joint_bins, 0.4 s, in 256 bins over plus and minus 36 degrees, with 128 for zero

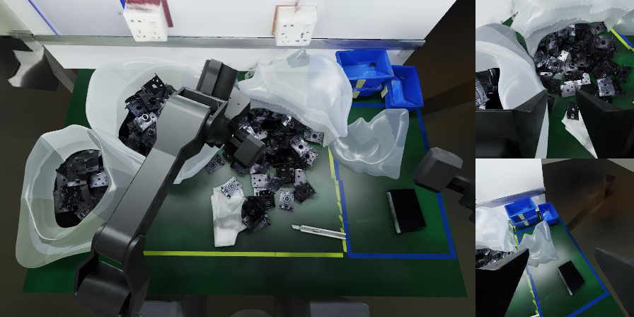R joints -25 69 79 -49 -1 0, 312 -374 302, 70 -31 -64, -41 -91 -1, 86. L joints -22 115 111 -62 7 16, 433 32 178, 33 -26 -91, -64 -77 -1, 36. Camera 153 15 761, 35 0 -94, 1 -100 0

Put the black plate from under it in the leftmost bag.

128 128 128 128 128 128 255 114 148 119 126 140 201 107
